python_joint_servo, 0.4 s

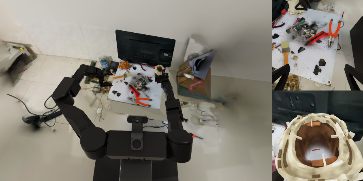R joints -43 8 15 -35 -13 13 5, 705 -188 55, 92 24 -32, 26 -97 0, 71. L joints 76 -43 -85 55 58 -70 -15, 526 213 207, 7 -74 -67, -100 -9 0, 99. Camera -149 3 1249, 49 1 -87, 3 -100 1
right.servo_j([-0.742, 0.142, 0.258, -0.611, -0.235, 0.222, 0.080])
right.gripper.move(0.071)
left.servo_j([1.333, -0.745, -1.479, 0.964, 1.017, -1.228, -0.258])
left.gripper.move(0.099)

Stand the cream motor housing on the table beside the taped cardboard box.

right.servo_j([-0.743, 0.142, 0.260, -0.607, -0.235, 0.222, 0.076])
right.gripper.move(0.100)
left.servo_j([1.334, -0.745, -1.482, 0.964, 1.017, -1.227, -0.257])
left.gripper.move(0.100)
